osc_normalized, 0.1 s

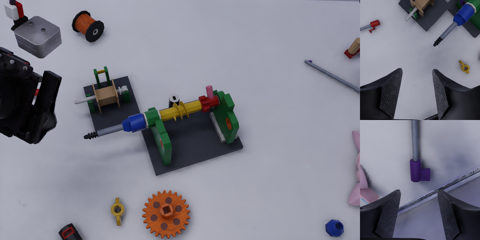R 430 -497 58, 11 21 -97, 80 -60 -4, 56. L 281 203 203, 57 -30 -77, -47 -88 0, 46. Camera 3 12 706, 47 -5 -88, -1 -100 5

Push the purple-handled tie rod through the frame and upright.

[0.006, 0.000, -0.049, -0.002, -0.013, 0.000, -0.12, 0.000, 0.000, 0.000, 0.000, 0.000, 0.000, -0.05]
